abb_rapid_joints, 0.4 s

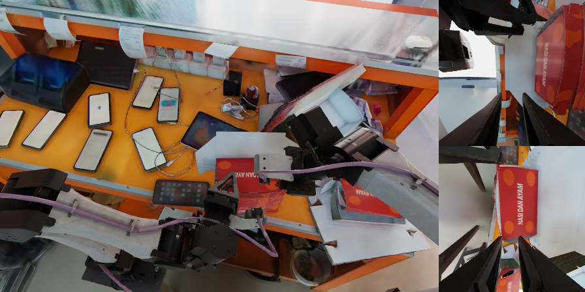R joints 47 89 81 -59 -7 -56, 234 -35 219, 19 37 -91, 95 18 27, 25. L joints -83 70 27 23 -76 69, 191 75 235, 99 -11 -8, -8 -3 -100, 32. Camera -97 37 812, 54 12 -83, 22 -97 0
T_ROB_R: MoveAbsJ [46.5,88.8,81.5,-59.0,-7.0,-55.7], vmax, fine, tool0;
T_ROB_R: g_MoveTo 25.2;
T_ROB_L: MoveAbsJ [-83.4,69.9,26.9,23.1,-76.4,68.8], vmax, fine, tool0;
T_ROB_L: g_MoveTo 31.7;

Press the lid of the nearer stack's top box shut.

T_ROB_R: MoveAbsJ [41.4,76.0,82.9,-70.5,-3.3,-48.9], vmax, fine, tool0;
T_ROB_R: g_MoveTo 64.1;
T_ROB_L: MoveAbsJ [-74.2,66.4,34.3,6.6,-79.6,64.6], vmax, fine, tool0;
T_ROB_L: g_MoveTo 67.1;
